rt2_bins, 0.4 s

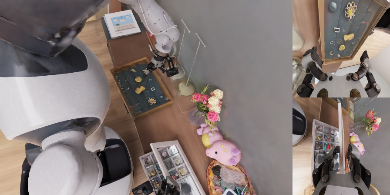R 247 -293 186, 40 77 -49, 74 4 67, 37. L 378 254 117, -32 -12 -94, -87 -36 34, 121. Camera 140 -361 978, 16 48 -86, 95 -31 0

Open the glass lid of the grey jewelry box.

0 153 131 142 116 168 122 247 128 128 128 128 128 128 0
